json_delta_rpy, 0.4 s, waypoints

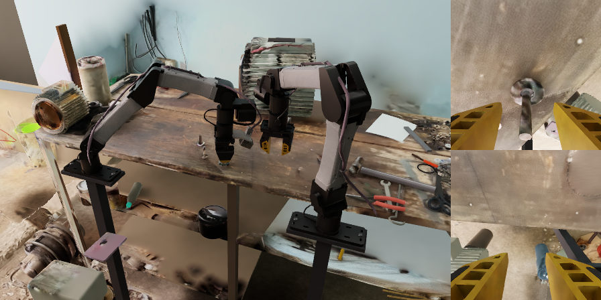R 169 -201 127, 0 0 -100, 9 -100 0, 38. L 206 -8 41, -1 4 -100, -89 -46 -1, 53. Camera -809 -422 735, 79 32 -52, 37 -93 -1

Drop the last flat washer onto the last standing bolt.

{"right": {"position": {"x": 25.3, "y": -80.2, "z": 14.8}, "rotation": {"roll": -0.5, "pitch": 0.2, "yaw": -0.2}, "grip": 0.41}, "left": {"position": {"x": -1.2, "y": 0.4, "z": 10.3}, "rotation": {"roll": -0.8, "pitch": -0.3, "yaw": 0.0}}}
